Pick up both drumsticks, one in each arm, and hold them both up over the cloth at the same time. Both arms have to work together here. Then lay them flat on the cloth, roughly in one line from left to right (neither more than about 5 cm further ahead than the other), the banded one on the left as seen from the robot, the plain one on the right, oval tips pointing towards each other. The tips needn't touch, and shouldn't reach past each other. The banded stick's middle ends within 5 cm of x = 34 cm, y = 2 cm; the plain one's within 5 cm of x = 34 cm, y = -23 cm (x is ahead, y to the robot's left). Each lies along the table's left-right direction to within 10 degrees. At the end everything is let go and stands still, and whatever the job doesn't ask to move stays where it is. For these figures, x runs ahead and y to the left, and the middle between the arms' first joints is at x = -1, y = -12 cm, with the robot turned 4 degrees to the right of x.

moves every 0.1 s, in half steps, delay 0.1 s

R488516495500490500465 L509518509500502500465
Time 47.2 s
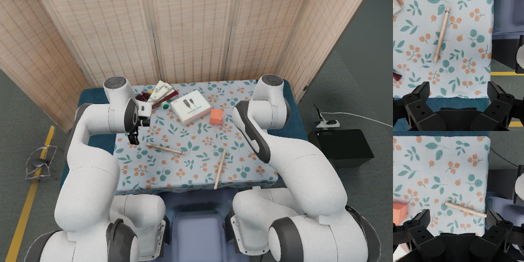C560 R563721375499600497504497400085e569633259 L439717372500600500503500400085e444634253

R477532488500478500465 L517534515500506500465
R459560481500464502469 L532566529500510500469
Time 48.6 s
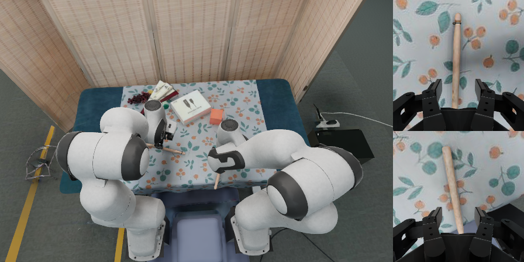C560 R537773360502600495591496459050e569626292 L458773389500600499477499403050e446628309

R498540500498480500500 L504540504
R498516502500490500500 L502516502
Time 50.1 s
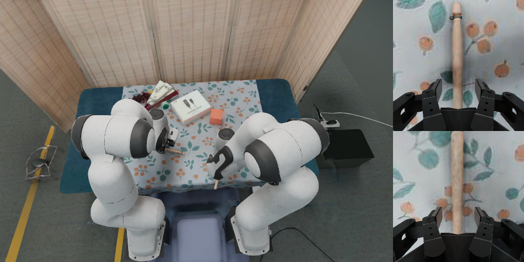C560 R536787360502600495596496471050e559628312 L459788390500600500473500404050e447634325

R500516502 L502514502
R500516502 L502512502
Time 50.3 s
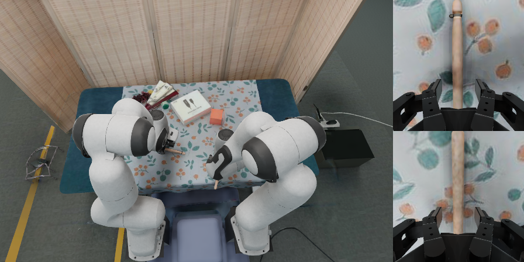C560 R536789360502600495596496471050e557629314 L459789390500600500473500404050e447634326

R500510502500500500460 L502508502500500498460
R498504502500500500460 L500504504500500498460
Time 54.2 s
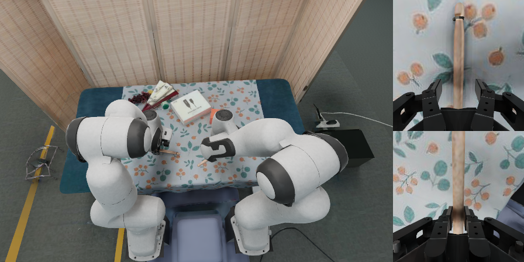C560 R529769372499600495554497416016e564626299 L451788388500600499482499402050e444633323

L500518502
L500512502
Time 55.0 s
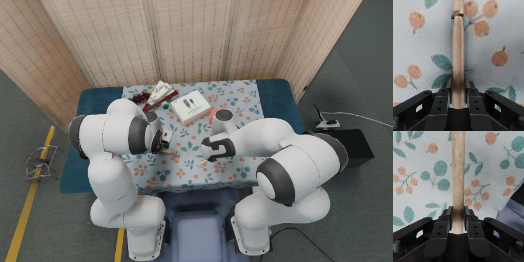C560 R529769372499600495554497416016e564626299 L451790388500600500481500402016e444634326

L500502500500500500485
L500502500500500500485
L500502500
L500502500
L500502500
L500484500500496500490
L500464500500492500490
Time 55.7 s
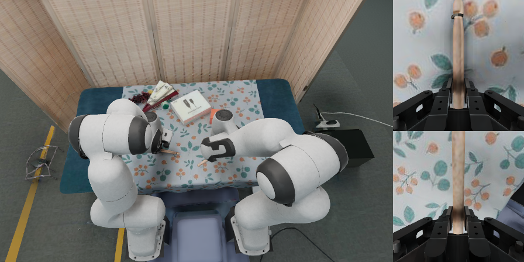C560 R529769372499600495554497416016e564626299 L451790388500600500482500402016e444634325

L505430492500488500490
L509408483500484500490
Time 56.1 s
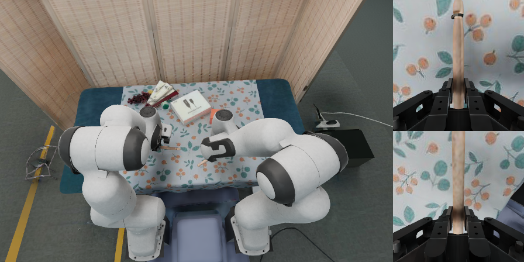C560 R529769372499600495554497416016e564626299 L452776386500600500492500400016e445628310

L519468467498492500490
L511484483500496500490
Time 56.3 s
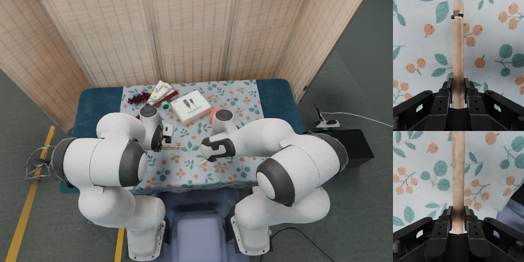C560 R529769372499600495554497416016e564626299 L455771382500600500496500400016e445627302

L505494490
L507494488500496500490
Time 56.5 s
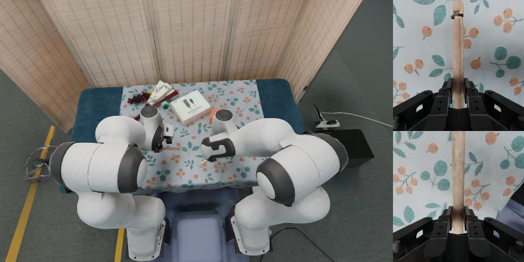C560 R529769372499600495554497416016e564626299 L455770381500600500498500400016e445626299

L507490490
L504492496
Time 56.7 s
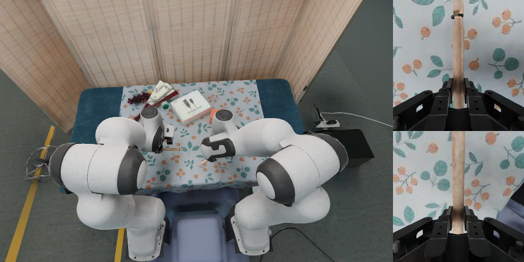C560 R529769372499600495554497416016e564626299 L456770380500600500499500400016e445626298

L502496498
hold
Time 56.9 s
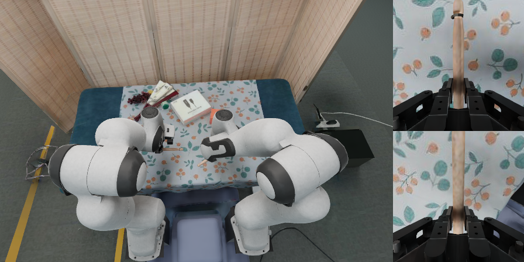C560 R529769372499600495554497416016e564626299 L456769379500600500499500400016e445626297

hold
R493506512500508502490 L507504490
R486510523500514502490 L513510481500496500490
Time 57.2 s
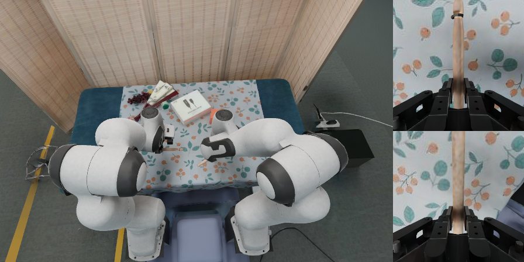C560 R529769372499600495553497415016e564626299 L456770379500600500499500400016e445626297

R479532535500524500490 L516530475500492498490
R477548536498530500490 L516546477502492498490
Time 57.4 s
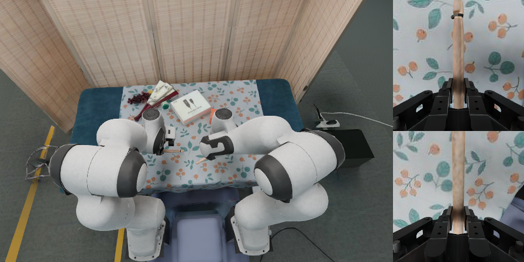C560 R527770375498600496547497412016e563626303 L458771377500600499501499400016e445626298

R482558527500530500490 L509556485502492500490
R491552517500526502490 L507550492502492500490
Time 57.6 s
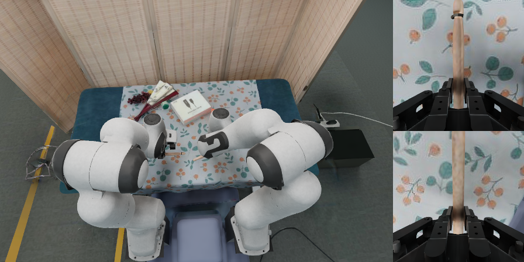C560 R525776378498600495537496407016e559628311 L459777374501600500505500400016e446627302

R493540508500520500490 L502534500
R496532506500516500490 L500526502500496500490
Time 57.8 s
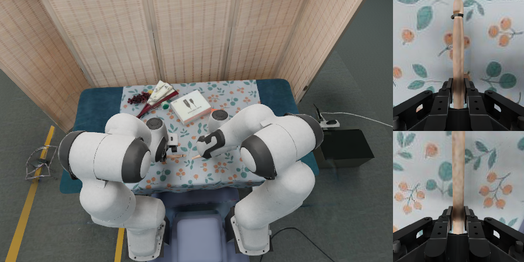C560 R525781379497600495528496404016e557629317 L460781373501600500507500400016e447628308

R495526508500514500490 L500522502
R498526504500512502490 L500520502500498500490
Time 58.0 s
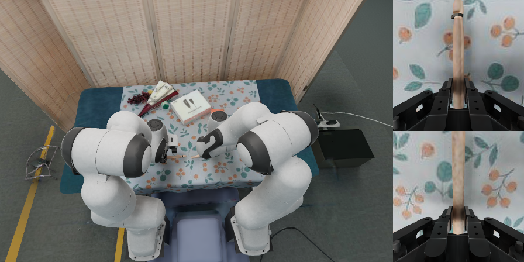C560 R524784380497600495523496403016e555631320 L460784373501600500509500400016e447629311

R498522502502508502490 L498516502
R498518502502508500490 L498514502502498500490
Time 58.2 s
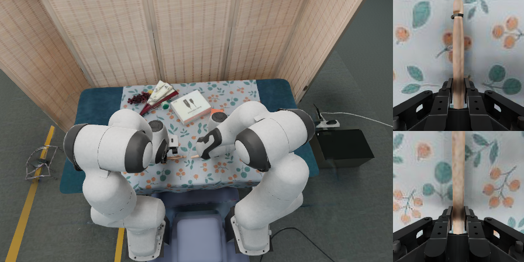C560 R524786380496600495519496402016e554632322 L460786373501600500509499400016e447629314

R498510500 L500508502
R498510502500504500490 L500510502
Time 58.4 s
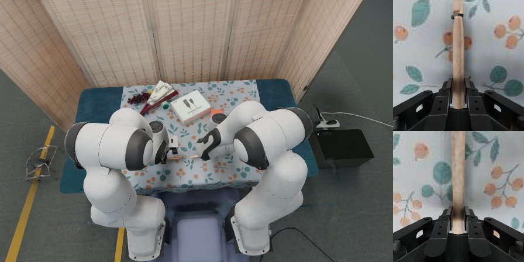C560 R524787380496600496516496401016e554632324 L460787373501600500510500401016e447630315

R500514502500506500490 L500510500500498500490
R502520502500508500490 L500514502
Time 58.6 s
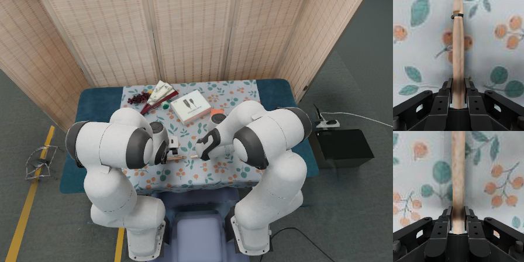C560 R524788380496600496515496401016e553633325 L460788373501600500510500401016e447630317

R500514502 L500510502
R500506502 L500504504
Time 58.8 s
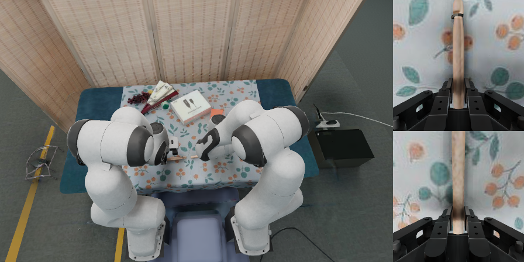C560 R524790380496600496512496401016e553633326 L460789373501600500511500401016e447631318

hold
hold
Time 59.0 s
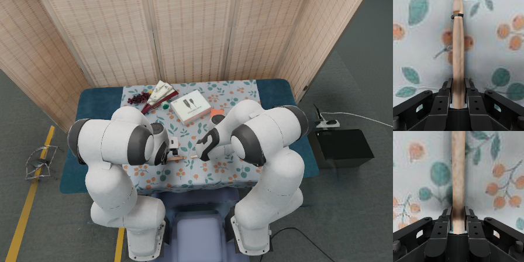C560 R524790380496600496512496401016e552634327 L460790373501600500511500401016e447631319

hold
R500500500500500500540 L500498500500500500540
R500500500500500500540 L500498500500498500540
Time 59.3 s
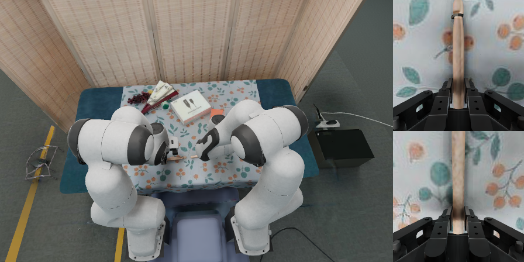C560 R524790380496600496512496401017e552634327 L460790373501600500511500401017e447631319

R500500500500500500540 L500498500500498500540
R500498500500500500540 L500496500500500500540
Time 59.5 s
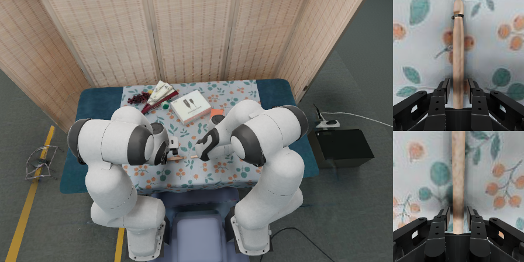C560 R524790380496600496512496401032e552634327 L460790373501600500512500401031e447631319

R500476500500500500540 L500474500500500500540
R500454500500500500539 L500454500500500500540
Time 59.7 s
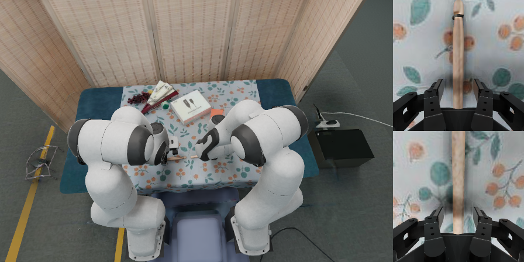C560 R524790380496600496512496401051e553633326 L460789374501600500512500401050e447631317

R500414498500500500530 L498416498500500500530
R502394496500500500521 L498394496498500500521
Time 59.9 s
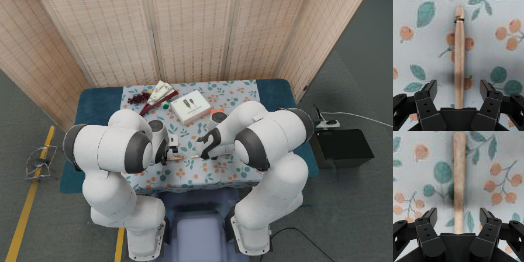C560 R524783381496600496512497401069e555631320 L460783374501600501512501401069e447628309

R502394496500500500511 L498392494498502500512
R504406496 L500404494
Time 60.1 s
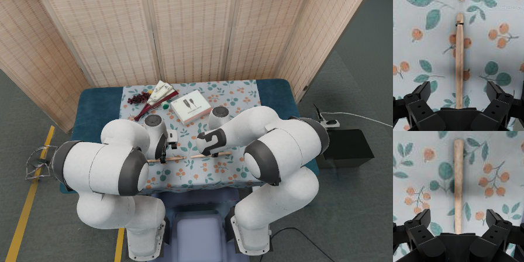C560 R523772381495600497512497401084e560627309 L460771374501600501512501401084e446626295

R504440498 L500440496
R504456500 L500456498
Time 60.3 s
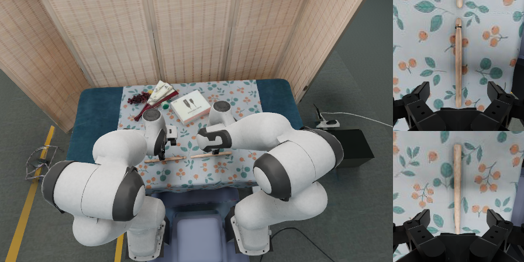C560 R524763380495600497512497401085e563626301 L460762374500600501511501401085e445626284

R502482500 L500482498
R502494500 L502494498
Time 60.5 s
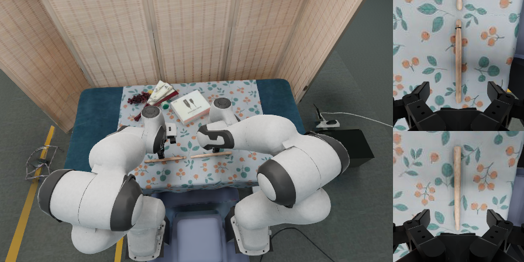C560 R524759381495600496512497401085e565626298 L460759374500600500511500401085e445626280

hold
hold
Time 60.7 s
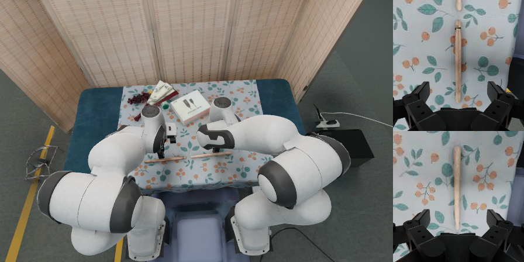C560 R524759381495600496512497401085e565626297 L460758373501600500511500401085e445626280

hold
hold
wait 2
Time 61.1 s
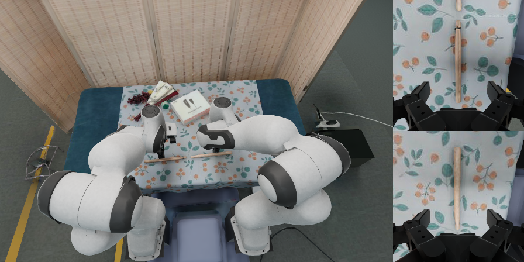C560 R524759381496600496512497401085e565626297 L460758373501600500511500401085e445626280

hold
hold
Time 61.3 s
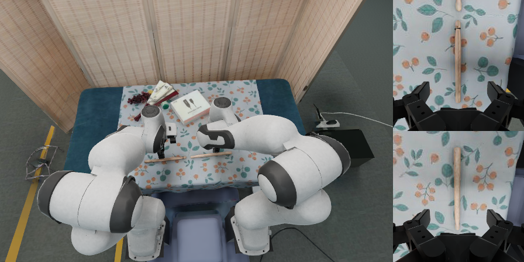C560 R524759381496600496512497401085e565626297 L460758373501600500511500401085e445626280

hold
hold
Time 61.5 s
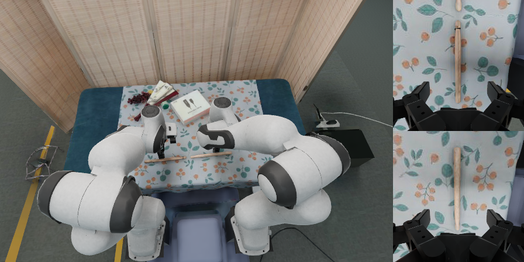C560 R524759381496600496512497401085e565626297 L460758373501600500511500401085e445626280

hold
hold
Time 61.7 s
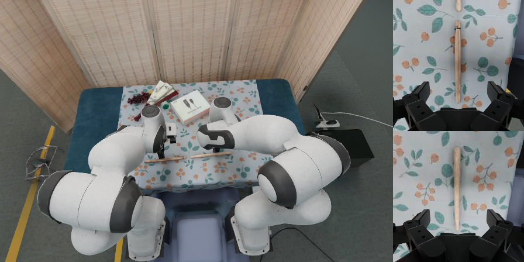C560 R524759381496600496512497401085e565626297 L460758373501600500511500401085e445626280

hold
hold
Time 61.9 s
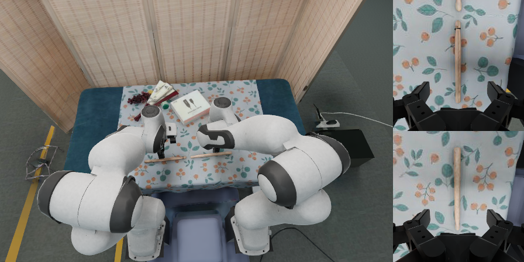C560 R524759381496600496512497401085e565626297 L460758373501600500511500401085e445626280

done
